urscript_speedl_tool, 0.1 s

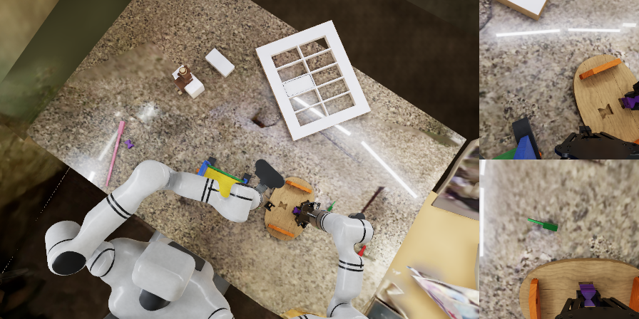R 203 1128 -49, -25 96 11, -39 0 -92, 20. L 94 1117 -6, 26 97 0, 69 -18 -70, 3. Camera 1163, 1 99 11, 100 -1 0

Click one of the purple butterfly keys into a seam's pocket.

speedl(in_tool([0.000, 0.002, 0.013, 0.01, 0.01, -0.01]), a=5) # right
rq_move(255) # right
speedl(in_tool([0.000, 0.000, 0.000, 0.00, 0.00, 0.00]), a=5) # left
rq_move(239) # left
